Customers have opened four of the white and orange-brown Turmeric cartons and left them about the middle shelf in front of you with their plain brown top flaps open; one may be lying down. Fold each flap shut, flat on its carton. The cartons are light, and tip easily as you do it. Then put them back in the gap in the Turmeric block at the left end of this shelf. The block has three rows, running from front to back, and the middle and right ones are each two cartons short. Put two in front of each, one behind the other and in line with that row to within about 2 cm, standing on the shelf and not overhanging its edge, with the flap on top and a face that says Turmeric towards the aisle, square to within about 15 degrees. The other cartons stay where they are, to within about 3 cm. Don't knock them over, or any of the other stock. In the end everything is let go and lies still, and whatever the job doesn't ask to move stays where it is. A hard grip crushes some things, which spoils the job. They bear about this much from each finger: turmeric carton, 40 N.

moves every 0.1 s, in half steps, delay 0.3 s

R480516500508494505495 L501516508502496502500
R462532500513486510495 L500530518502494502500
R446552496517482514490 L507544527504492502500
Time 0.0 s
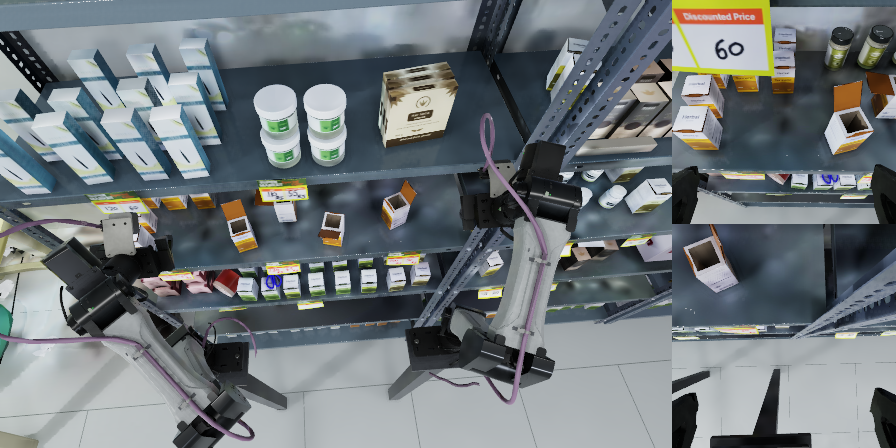C559 R578663354497587549600500506090 L398664338492554584600500509090

R436554499520478518490 L502540532508486503500
R441550506520480518490 L498532532512484503500
R442550516520480520490 L494530536514480504500
R441552526520478520490 L496530540516478504500
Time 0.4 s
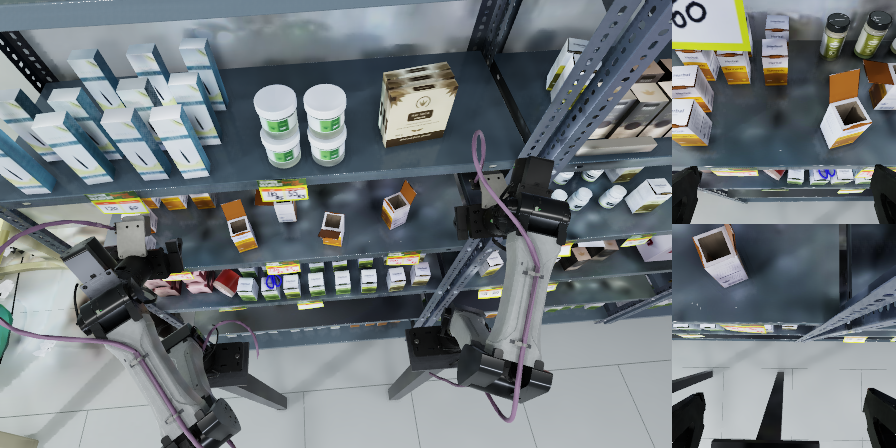C559 R574669353494586550600502510082 L400670340494556583600500507090

R438556529522476521490 L503534543518478504500
R455532525518482516490 L494514534518478502500
R454524535520482516490 L492512537518476502500
R449526545522480517490 L497514542520474500500
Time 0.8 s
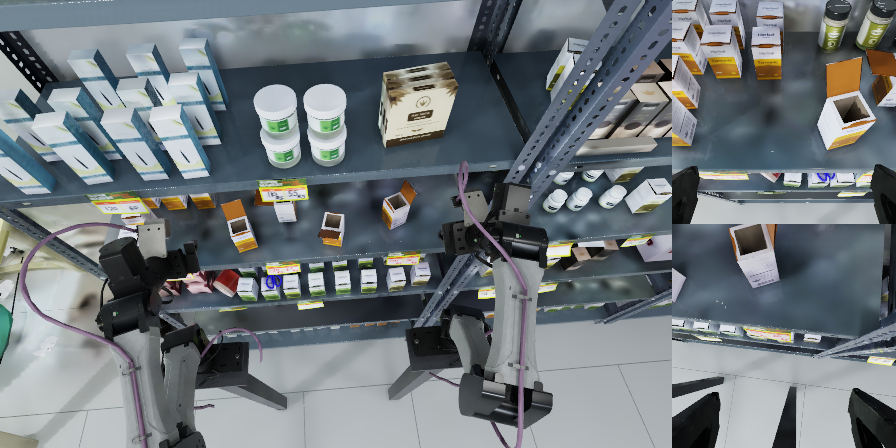C559 R566680352482582555598508521066 L404680344493556582600501508090

R437544545520476520490 L517534550516480500500
R452528537516484516490 L508522539514480500500
R449516543518484516490 L504516539516476500500
R442514550520482518490 L511512542520474500500
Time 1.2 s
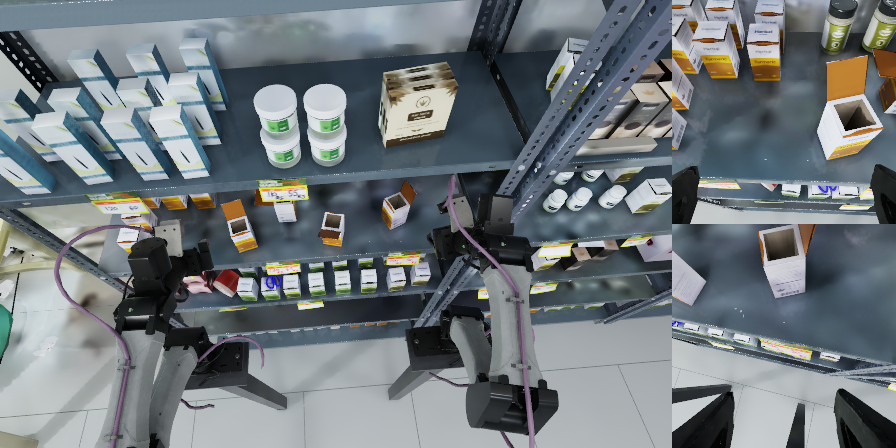C559 R558691356470577557594513532050 L409689349490554584599501511090

R430532553516478520490 L527526543520478500500
R445524542512484517490 L516518536516478500500
R439512542516482518490 L513510532522474498500
R431506543520480520490 L521506530527474497500
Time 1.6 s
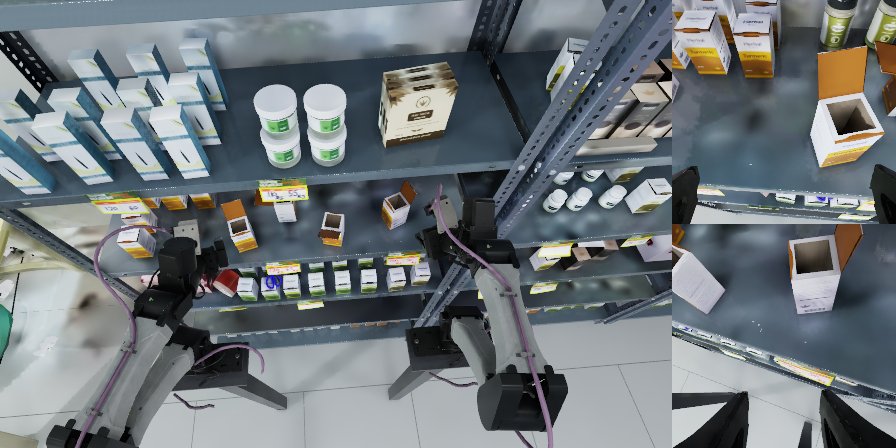C559 R551698361460572557589516542035 L414697354486553583599503515090

R417514543520474522490 L537522528526476499500
R409512538519474524490 L536528522524476499500
R412506534519474524491 L528518519528474497500
R420494529522478523493 L522502519531476493500
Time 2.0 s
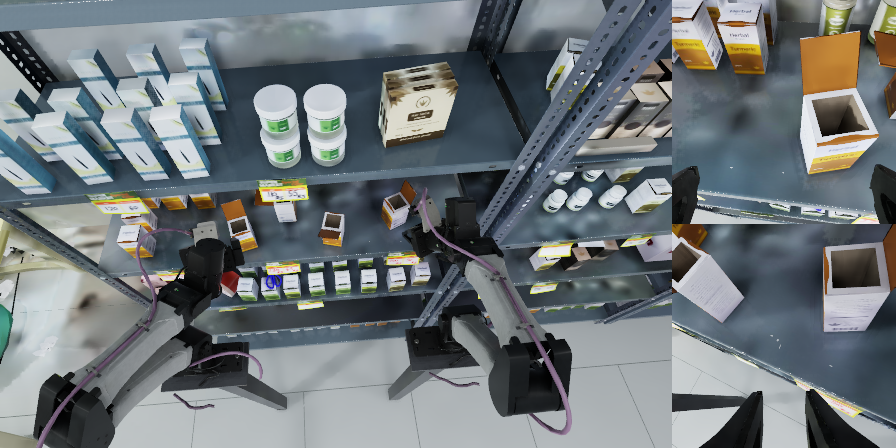C559 R542704366450568555584520551020 L420705358480551584598505520090

R443478526522484521495 L510486517529478491500
R449478521518486518495 L507484513525480491500
R454482515514486516500 L505490509521484494500
R453490509511486513500 L508498505517488496500
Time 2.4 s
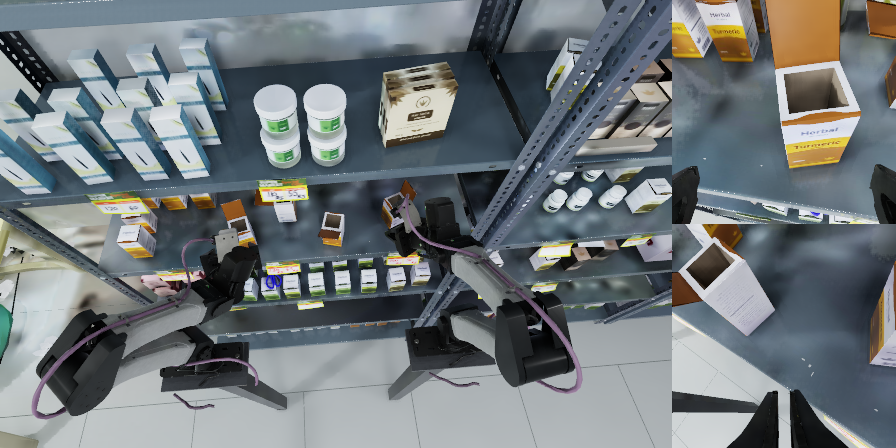C559 R530710369439562550575524561004 L427714359474547584596508525090

R459492506509488511500 L504502502514488498500
R465492504507490511500 L502500502512488497500
R474490501505492509505 L500496502510490499500
R477492504505494507500 L500496500508492499500
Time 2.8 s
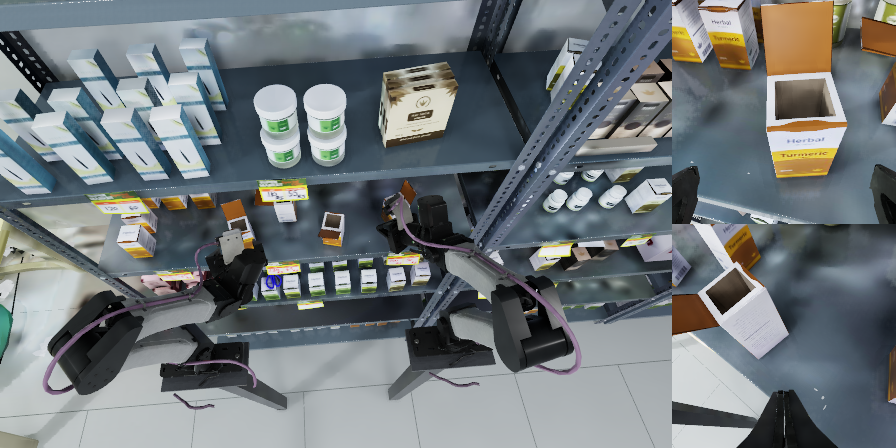C559 R524709372434556550571524567000 L429714360471542586595504530090

R477492504505494507500 L504496502508494501500
R475492507506494505500 L508502501506496503500
R477492508506494505500 L508502503506496503500
R483490506506496505500 L504494502506496501500
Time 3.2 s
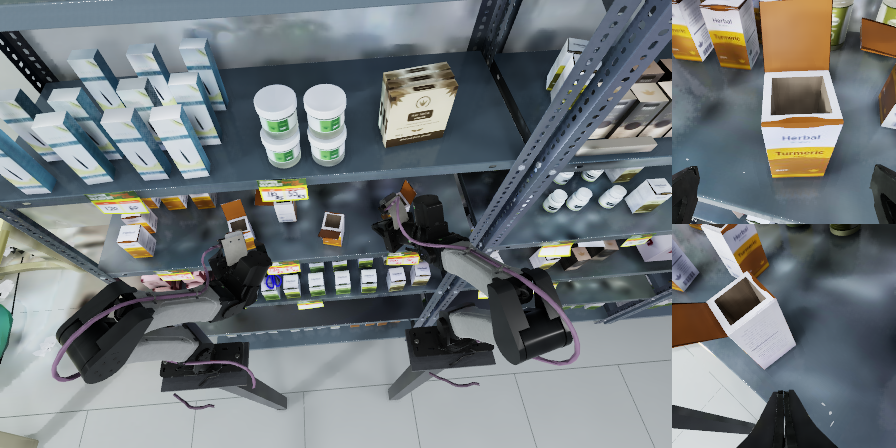C559 R522709373432554550569523569000 L430715360470540586595503532090

R487486509506496505500 L500490504506494499500
R489486507506498505500 L500488504506494499500
R489488505504498502500 L500488504506496499500
R492486503504498502500 L500488504506496501500
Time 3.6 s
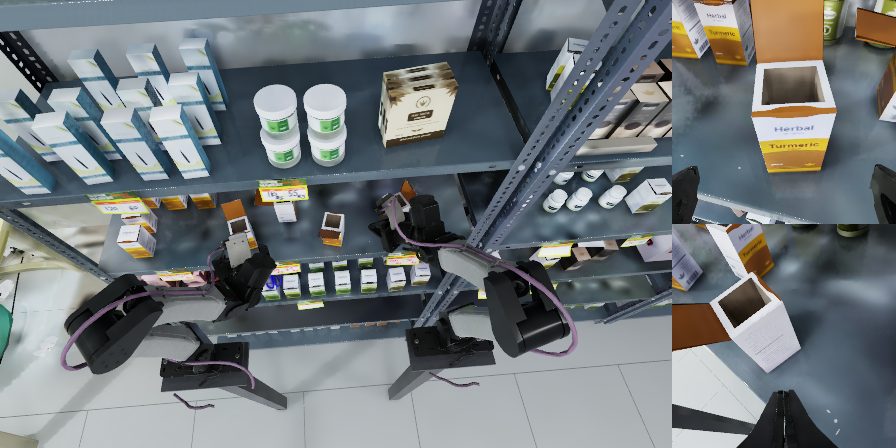C559 R519710373430553549567523571000 L431717360470540586595505531090

R492486503 L500488504506496501500
R491486505 L500488504506496501500
R491486505 L498488504506496501500
R492486503 L498490504504496500500
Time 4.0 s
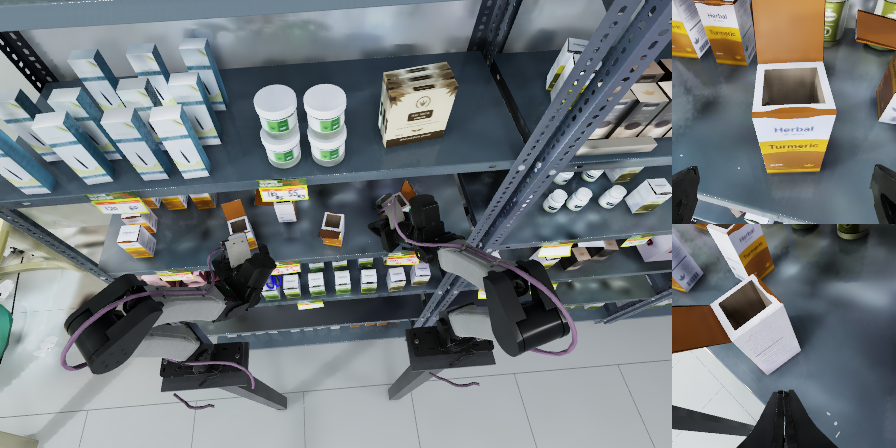C559 R519710373430553549567523571000 L431717360470540587595504532090

R492486503 L498490504504496502500
R491486505 L498490502504496502500
R493486505 L498490502504496502500
R493486505 L498490504504496502500
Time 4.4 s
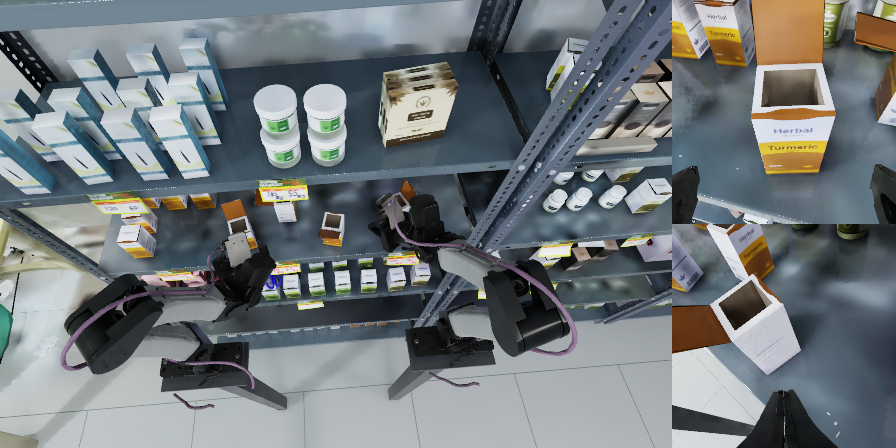C559 R519710373430553549567523571000 L431717360470540587595503532090

R493486505 L498490504504496502500
R491486505 L498490504504496502500
R491486505 L498490502
R493488505 L498490502
R493488505 L500490502
R493488505 L500492504
R493488505 L500492504
R493488505 L500492504
R493488505 L500492504
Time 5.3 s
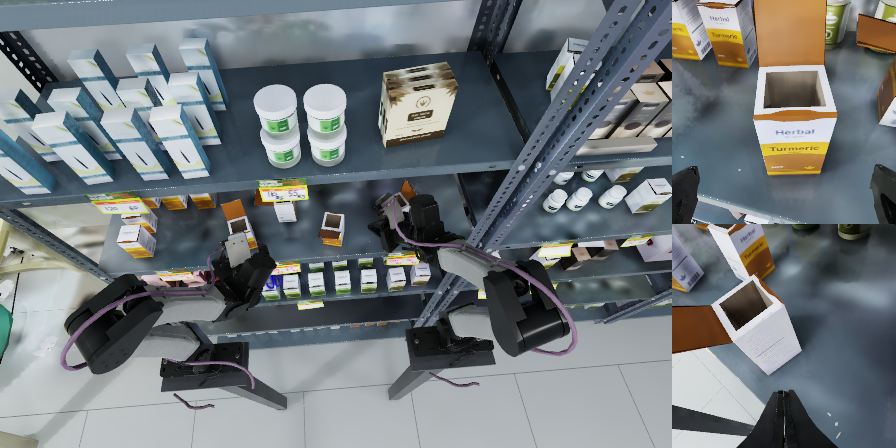C559 R519710373430553549567523571000 L431716360469539587595504532090

R494488503 L500492504
R496492502 L500492504
R498496502 L500494502
R500496502 L500496502
R500496502
R500496502
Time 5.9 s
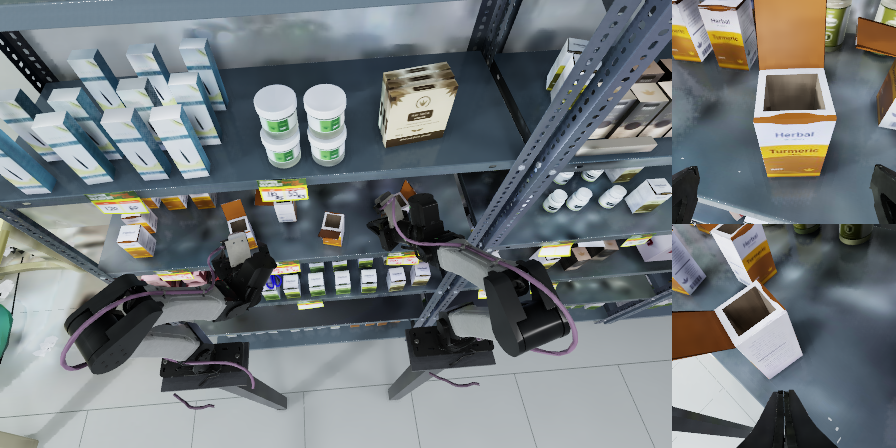C559 R518709374430552549566522572000 L431716360468538587594503533090

hold
R500496502 L501510510498502502500
R500496502 L502522520496506502500
L501528530496506502500
L502528538498506498500
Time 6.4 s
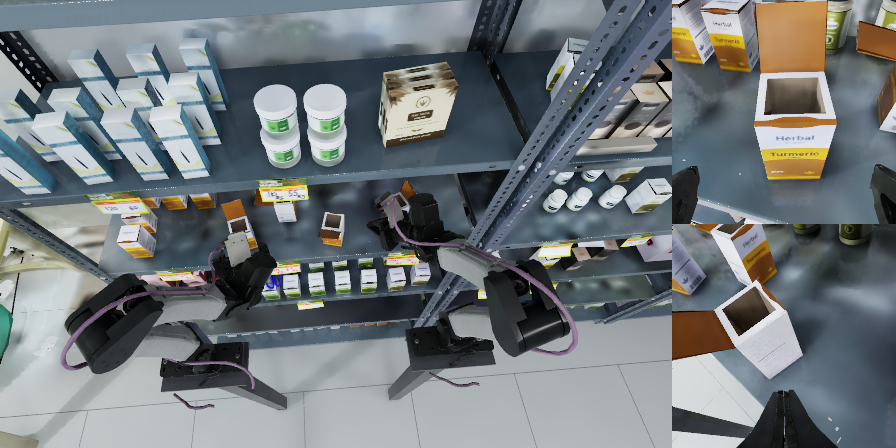C559 R518709374430552549566522572000 L431716361468538587594504533090

L505524545503508494500
L508520553505508492500
L514512558509508489500
L517504560511508489500
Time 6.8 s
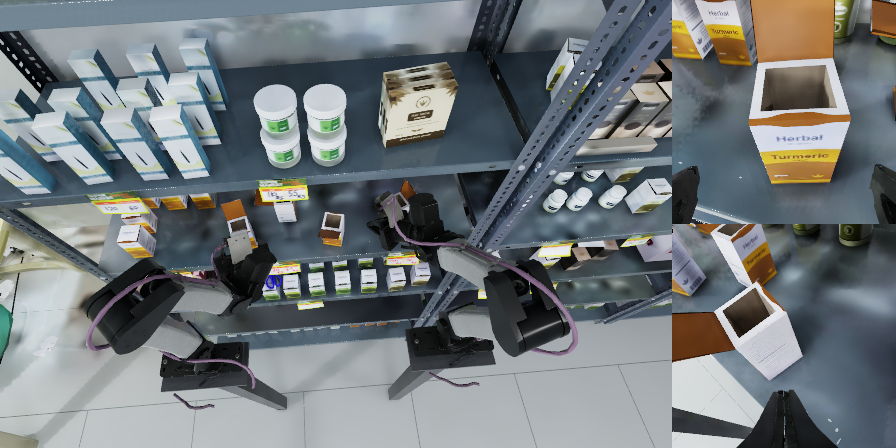C559 R518708374430552549566522572000 L429721364466540585594508534090

L516502552511508489495
L511504544509508491495
L508508535507508493490
L505510531505508494490
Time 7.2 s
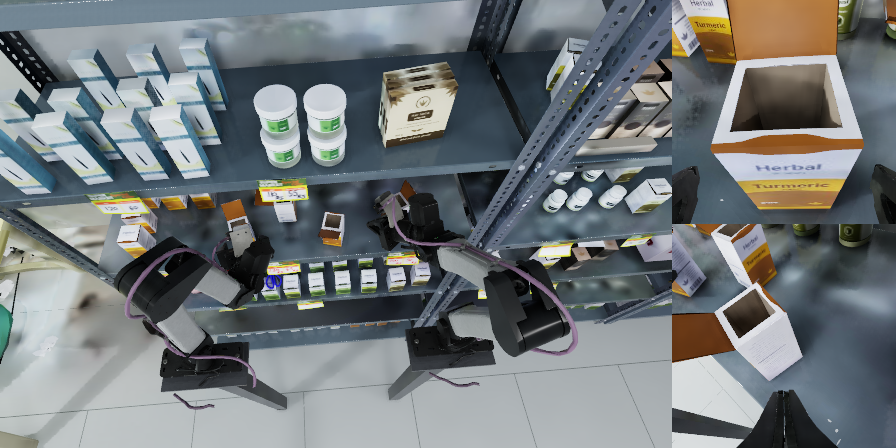C559 R518708374430551549566522572000 L429726371466540585594507534089

L506506523505506494490
L505502513504506496490
L505498507504506496490
L502500504502504496490
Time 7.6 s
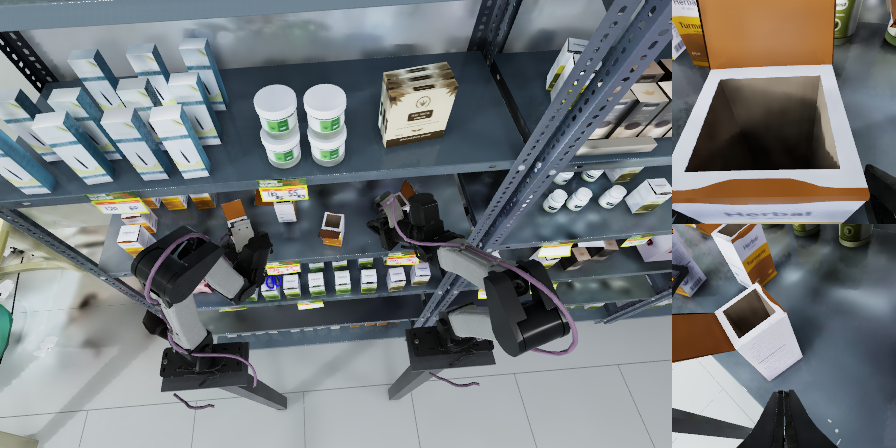C559 R518708374430551549566522572000 L428728376467539586594505534079

L500502502500504496490
L500506502498504498490
L500506502498504498490
L502506502498504498490
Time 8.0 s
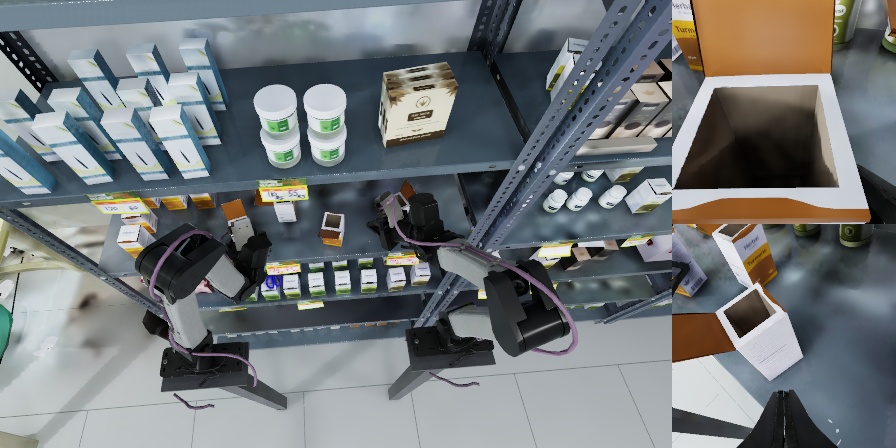C559 R518708374429551549566523572000 L429728377467537587594504534066

R487506489504502500500 L499496490498502498490
R476514477508504499500 L494486477496500500490
R460526459508502499500 L495482475492508501495
R456540447506502499500 L491480477490512501495
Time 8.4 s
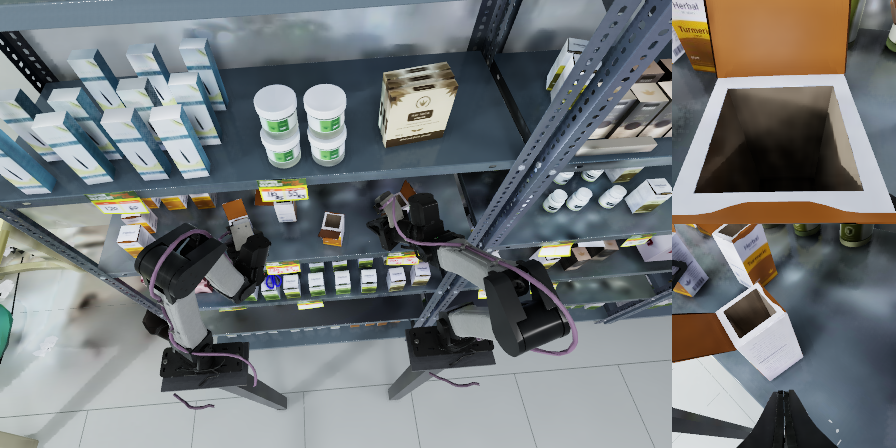C559 R518708374429551549566523572000 L428728377466537586594504535056

R463538456504506498500 L494486483488516501495
R456528463506506499500 L493494489486524500505
R451522468508508501500 L491496493486530500500
R447522468508506501500 L492494495488534501500
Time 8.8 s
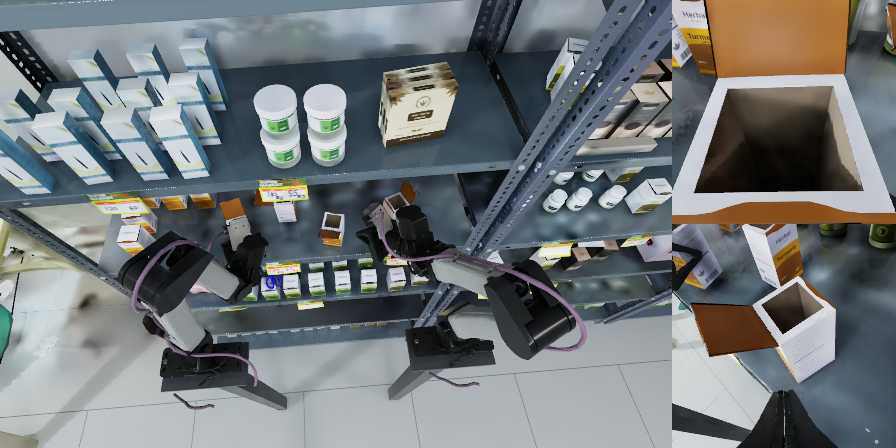C559 R509710366426549547562521576000 L427724375468539586594505533056

R444514482510510501500 L498494498490540499500
R438500499512512503500 L504494502492544497500
R430488510513512506500 L504494502492546497500
R443478520513514508500 L512494501496540498500
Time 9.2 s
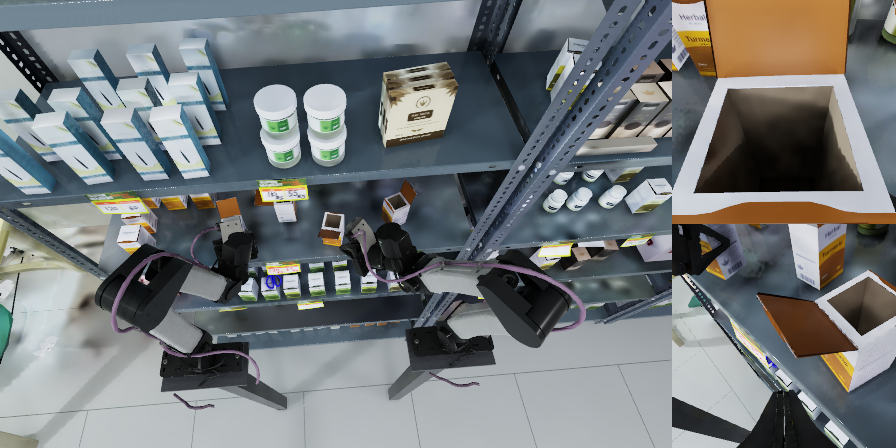C559 R498713358424547544558519579000 L423723375475545586597507524056

R441474526515514510500 L514492500498542496500
R439478525513514508500 L512492497500544496500
R425484524513512506500 L504490496500546496500
R443486522511512505500 L512486497502540496500
